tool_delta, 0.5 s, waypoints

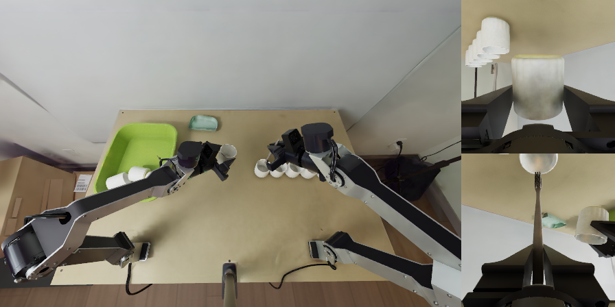R 142 486 277, -47 64 61, -79 0 -61, 10. L -5 546 280, 71 45 55, -61 -1 79, 61. Camera 702, 1 89 46, 100 -1 0

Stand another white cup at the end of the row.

R500500500500500500490 L535444578515469505459
